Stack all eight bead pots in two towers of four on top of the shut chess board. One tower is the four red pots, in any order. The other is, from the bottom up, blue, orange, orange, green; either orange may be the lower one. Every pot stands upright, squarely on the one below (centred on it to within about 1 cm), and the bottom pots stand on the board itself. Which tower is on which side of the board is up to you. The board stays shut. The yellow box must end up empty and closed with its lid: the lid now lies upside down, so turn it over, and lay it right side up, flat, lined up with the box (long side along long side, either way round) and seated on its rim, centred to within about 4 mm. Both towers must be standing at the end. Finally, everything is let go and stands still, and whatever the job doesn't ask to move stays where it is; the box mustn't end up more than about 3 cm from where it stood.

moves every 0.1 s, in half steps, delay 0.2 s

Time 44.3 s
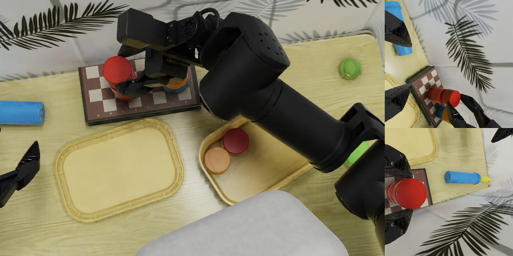C578 R464744322434575504506500600053e565703265 L423732291528558576594500466065e421700162

R505514495
R502512498
R502510500e512492510
R502510500e514490513
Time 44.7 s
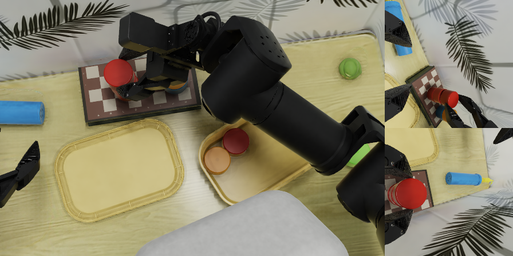C578 R464745321434575504506500600053e566703264 L423732291528558576594500466065e421700162

R505506505500500498514
R502502502500498500514
R502500502500500500511
R502502502500500500505
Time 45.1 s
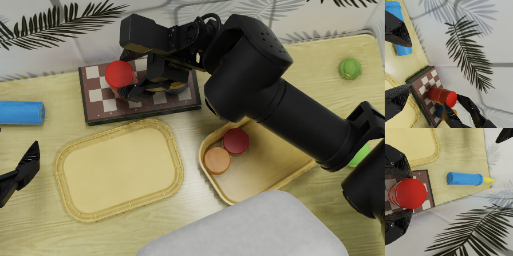C578 R464747321434575504505500600061e568702265 L423732291528558576594500466065e421700162

hold
hold
hold
hold
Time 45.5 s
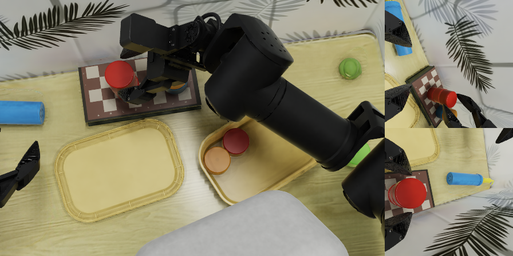C578 R464747321434575503505500600065e568702266 L423732291528558576594500466065e421700162

R502478500
R500454500
R498438502
R498436502
R498462502
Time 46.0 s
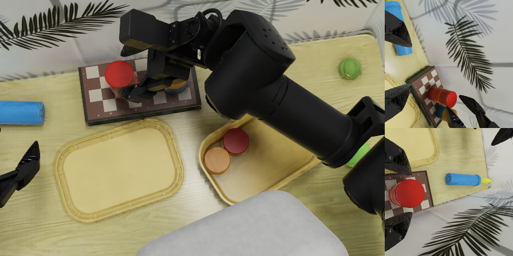C578 R465740321434575503505500600065e568701268 L423732291528558576594500466065e421700162

R498484502
hold
hold
R498474498
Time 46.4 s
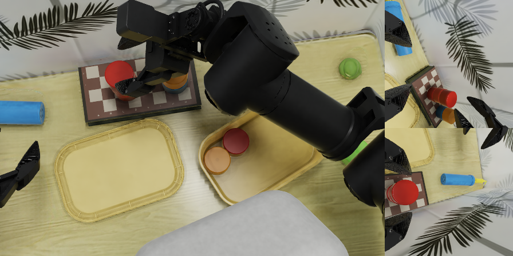C578 R464735321434575504505500600065e567698270 L423732291528558576594500466065e421700162

R498450498
R496432501502500500495
R496432501502500500495
R496456501
R496482501
